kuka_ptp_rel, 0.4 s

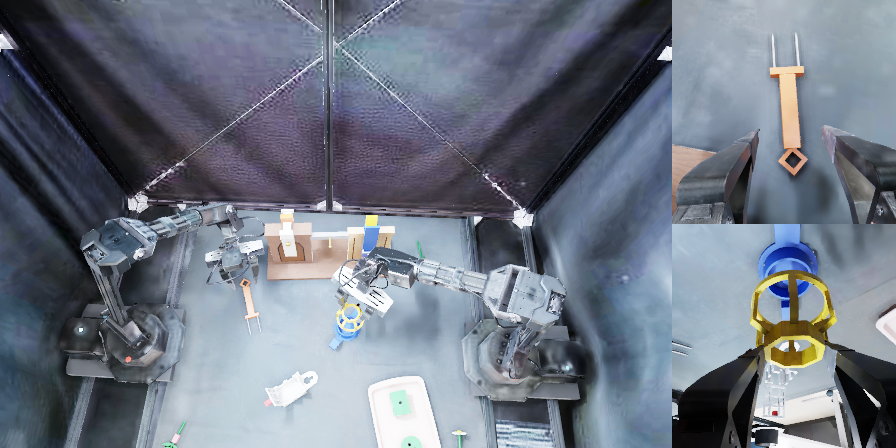R joints -22 8 14 22 64 94, 79 -70 129, -28 20 -94, -57 -82 -1, 43. L joints 56 16 27 -33 76 142, 165 221 60, -62 -21 -76, -32 95 0, 49. Camera -240 -37 1267, 44 1 -90, 4 -100 1

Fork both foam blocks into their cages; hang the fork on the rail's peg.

R: GRIP(0.0)
L: PTP_REL {A1 -1.18, A2 0.32, A3 1.40, A4 -0.76, A5 -1.84, A6 0.31}
L: GRIP(36.5)
